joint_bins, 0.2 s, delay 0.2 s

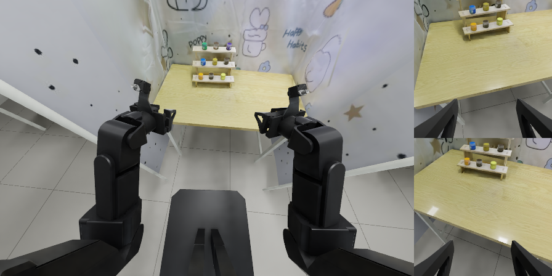R joints 2 10 2 -133 -18 5 67, 485 -169 271, 85 26 -45, 30 -96 0, 60. L joints -2 -9 -1 133 17 -6 -67, 486 170 270, 85 -26 -45, -29 -96 -1, 60. Torso joints 49. Base. Camera 218 26 573, 48 0 -88, 3 -100 1

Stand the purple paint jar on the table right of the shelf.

128 128 128 128 128 128 128 151 128 128 128 128 128 128 128 153 128 136 126 129
